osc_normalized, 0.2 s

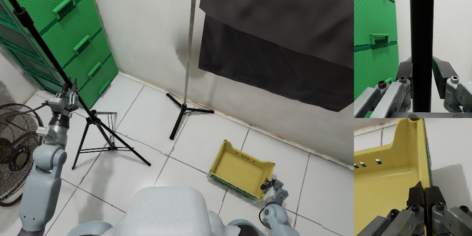R 301 -532 176, 68 -25 -69, -49 -86 -17, 3. L 566 372 738, 97 -15 20, -15 -99 -1, 22. Camera 17 -8 1475, 46 -2 -89, -2 -100 2

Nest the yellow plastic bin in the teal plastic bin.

[0.002, 0.000, 0.001, 0.000, 0.000, 0.000, 0.18, -0.001, 0.004, 0.007, -0.003, -0.010, -0.002, -0.21]
